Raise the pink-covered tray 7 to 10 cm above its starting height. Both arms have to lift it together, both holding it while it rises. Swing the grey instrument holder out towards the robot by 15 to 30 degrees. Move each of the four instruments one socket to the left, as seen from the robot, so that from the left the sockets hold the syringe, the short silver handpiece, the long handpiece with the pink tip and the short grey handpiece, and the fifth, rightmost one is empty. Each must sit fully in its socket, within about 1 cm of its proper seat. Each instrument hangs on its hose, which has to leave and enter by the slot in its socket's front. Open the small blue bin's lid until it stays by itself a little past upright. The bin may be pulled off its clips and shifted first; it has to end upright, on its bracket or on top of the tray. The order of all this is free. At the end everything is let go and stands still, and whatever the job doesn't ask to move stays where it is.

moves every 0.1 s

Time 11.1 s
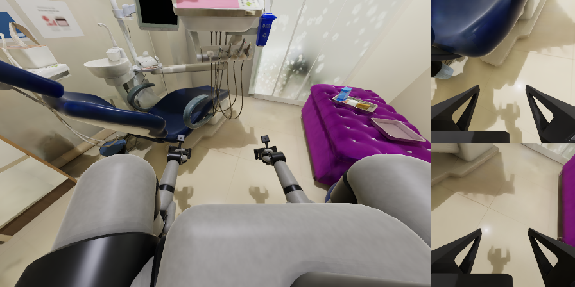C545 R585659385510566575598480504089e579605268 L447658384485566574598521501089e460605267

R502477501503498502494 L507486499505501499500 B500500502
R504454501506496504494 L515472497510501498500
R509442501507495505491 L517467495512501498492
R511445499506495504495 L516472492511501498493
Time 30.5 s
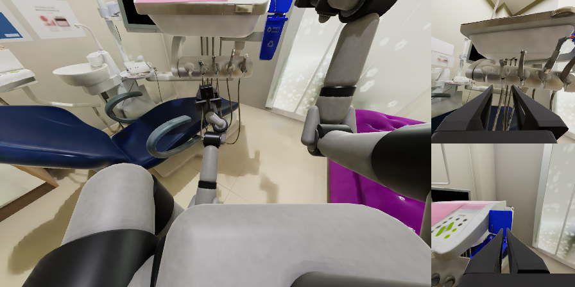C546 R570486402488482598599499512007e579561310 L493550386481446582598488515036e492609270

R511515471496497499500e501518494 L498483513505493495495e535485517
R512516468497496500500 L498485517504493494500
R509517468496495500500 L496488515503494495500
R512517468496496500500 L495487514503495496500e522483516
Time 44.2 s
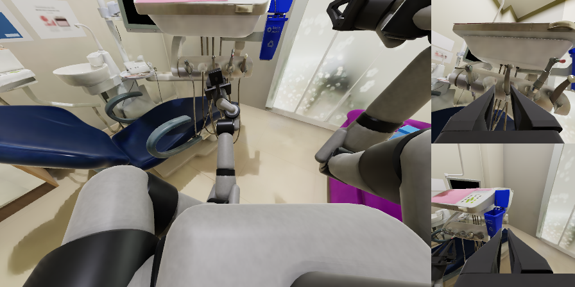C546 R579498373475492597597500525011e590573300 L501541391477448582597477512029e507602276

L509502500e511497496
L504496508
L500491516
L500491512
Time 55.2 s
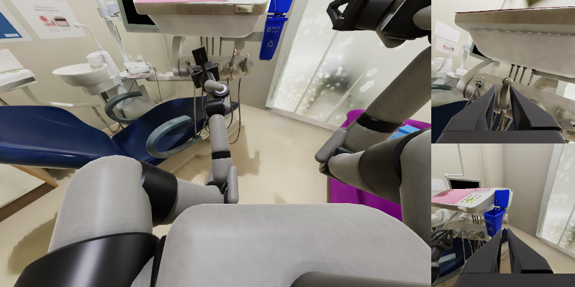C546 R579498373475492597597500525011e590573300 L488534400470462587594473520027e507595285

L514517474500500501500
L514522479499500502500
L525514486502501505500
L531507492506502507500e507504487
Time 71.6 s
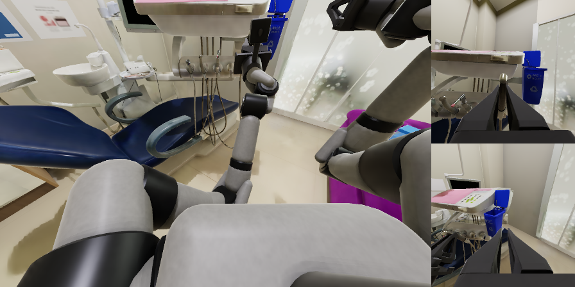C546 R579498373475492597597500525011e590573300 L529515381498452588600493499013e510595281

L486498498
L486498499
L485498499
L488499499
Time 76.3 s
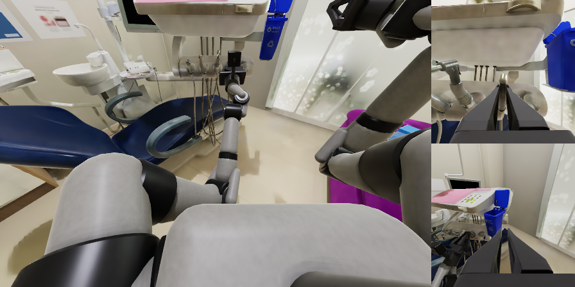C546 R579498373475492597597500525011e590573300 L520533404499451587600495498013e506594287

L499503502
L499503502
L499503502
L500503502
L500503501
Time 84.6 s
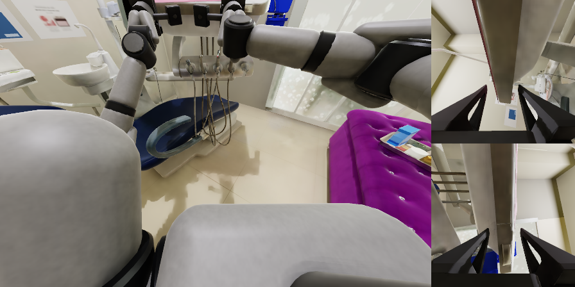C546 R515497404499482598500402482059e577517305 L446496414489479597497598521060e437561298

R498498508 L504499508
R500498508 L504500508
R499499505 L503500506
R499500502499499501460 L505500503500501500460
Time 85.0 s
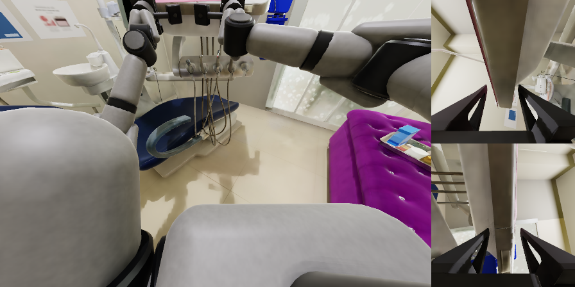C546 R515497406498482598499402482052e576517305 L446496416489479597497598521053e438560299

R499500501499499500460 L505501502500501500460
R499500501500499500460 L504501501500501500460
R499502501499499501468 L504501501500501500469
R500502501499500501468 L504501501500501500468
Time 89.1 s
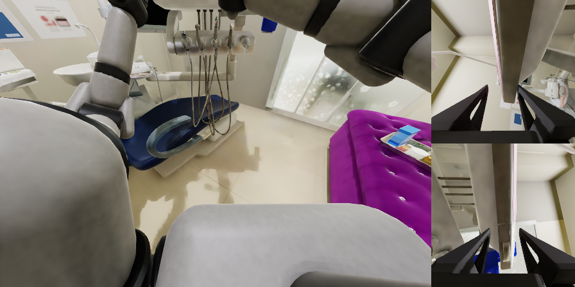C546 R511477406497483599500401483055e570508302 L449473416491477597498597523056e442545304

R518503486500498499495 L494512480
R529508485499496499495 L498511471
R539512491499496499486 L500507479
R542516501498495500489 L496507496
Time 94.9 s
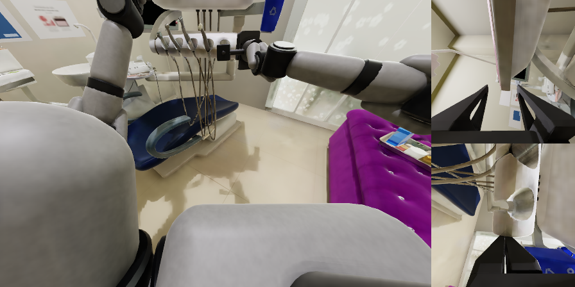C546 R525527401477517596496402517000e598525296 L448477408490478597498598522056e437551300

R478495486498500500500
R474494484498499499500
R480494490
R481494491
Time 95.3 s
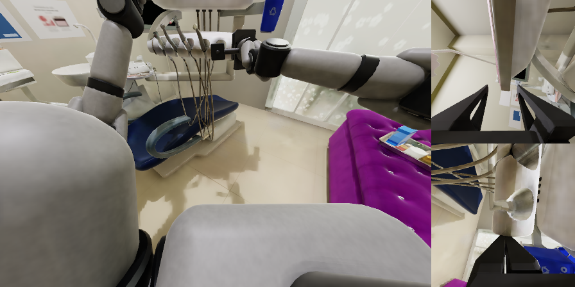C546 R522527398480520596495402519000e596523297 L448477408490478597498598522056e437551300

R480495490500498501500
R479494489
R480494491499498500500
R481494491
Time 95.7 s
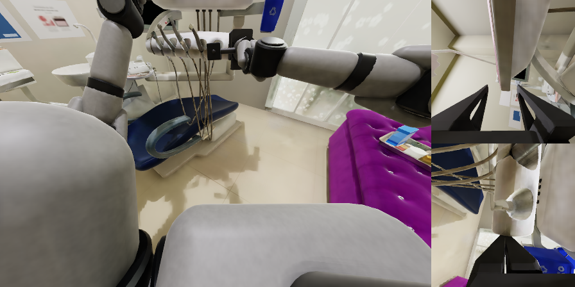C546 R519526395481522596495402521000e594523298 L448477408490478597498598522056e437551300

R481494491
R481495491
R483495493
R485495495
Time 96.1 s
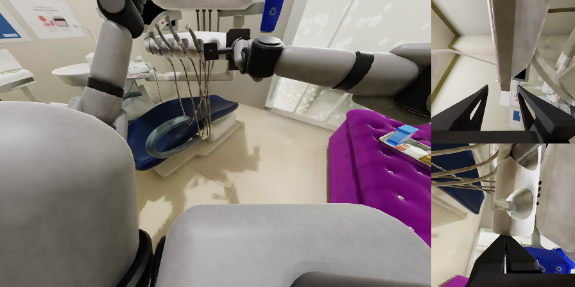C546 R517526394482522596495403522000e593522299 L448477408490478597498598522056e437551300

R487495496
R487495496
R487495496
R487495496
R487495496
R487495496
R487495496
R499495494
R510495491
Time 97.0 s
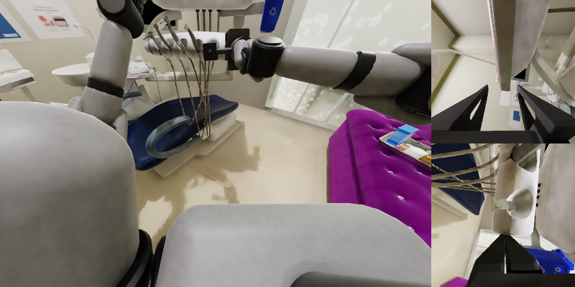C546 R516526393480522595495403522000e593522298 L448477408490478597498598522056e437551300

R521496488500499500519
R530498492500502500519
R525499492500501500514
R514498496
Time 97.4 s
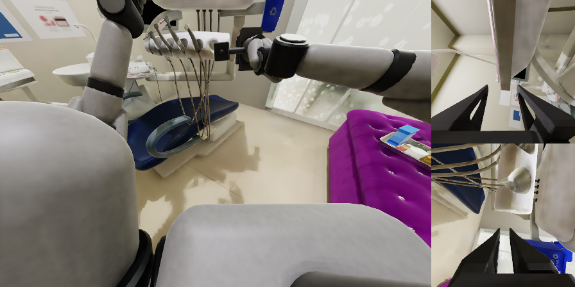C546 R525526388479523595494403522017e601521292 L448477408490478597498598522056e437551300

R511498496500501501522
R510498495500500501522
R512498494501500500512
R512498497
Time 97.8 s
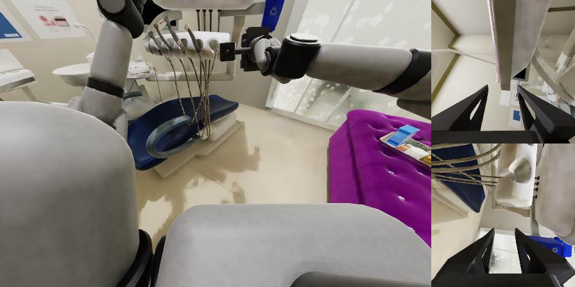C546 R529525386479522595494403522039e604520288 L448477408490478597498598522056e437551300

R509499497
R507498497
R508498497
R508498497
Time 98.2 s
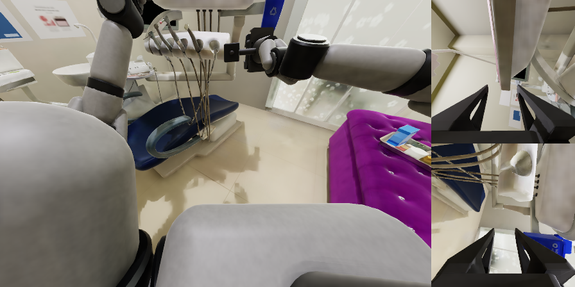C546 R531526385479523595494403522039e606520286 L448477408490478597498598522056e437551300

R506498498
R503498499
R500498500
hold
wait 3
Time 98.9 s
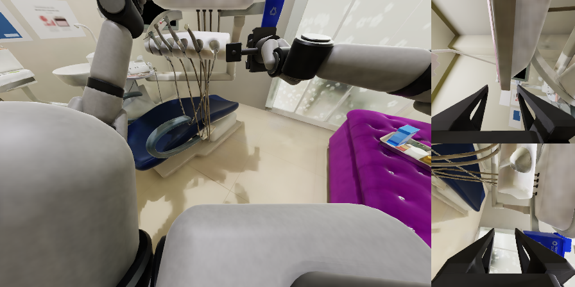C546 R532525384479522595494402521039e607520285 L448477408490478597498598522056e437551300

hold
hold
hold
hold
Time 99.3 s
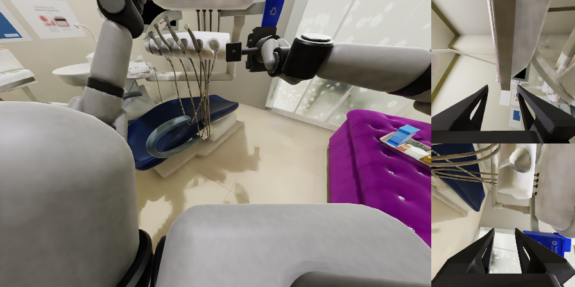C546 R532525384479522595494402521039e607520285 L448477408490478597498598522056e437551300

hold
hold
hold
hold
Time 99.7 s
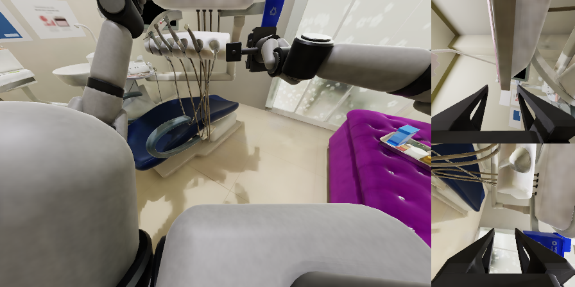C546 R532525384479522595494402521039e607520285 L448477408490478597498598522056e437551300

hold
hold
hold
hold
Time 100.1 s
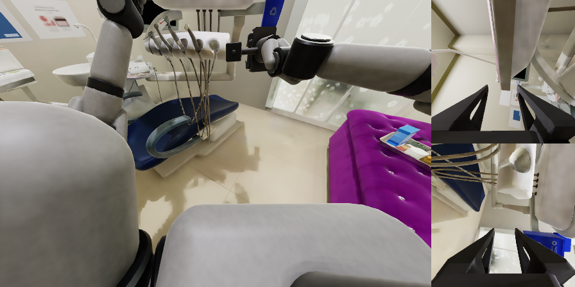C546 R532525384479522595494402521039e607520285 L448477408490478597498598522056e437551300

done
